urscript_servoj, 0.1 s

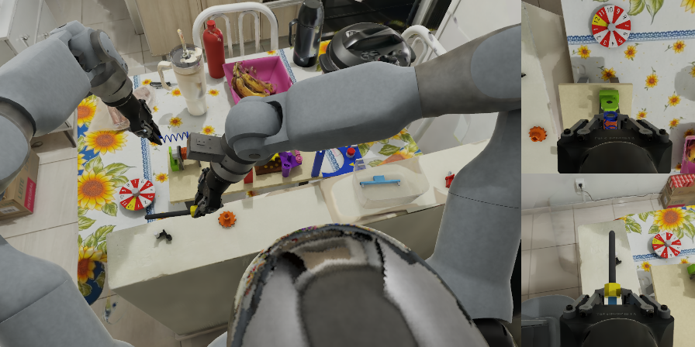R joints -114 -72 87 109 112 -36 -15, 367 105 318, 5 46 -89, 99 -14 -1, 25. L joints 123 70 -55 -61 107 -4 -70, 605 170 298, -2 -25 -97, 100 -7 0, 21. Camera 4 48 1019, 51 -13 -85, -25 -97 0
servoj([-1.9926, -1.2609, 1.5138, 1.9108, 1.9461, -0.6279, -0.2608]) # right
rq_move(193) # right
servoj([2.1437, 1.2163, -0.9546, -1.0594, 1.8592, -0.0666, -1.2145]) # left
rq_move(201) # left

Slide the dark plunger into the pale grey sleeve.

servoj([-1.9272, -1.2456, 1.4118, 1.7973, 1.8315, -0.5723, -0.4792]) # right
rq_move(255) # right
rq_move(255) # left
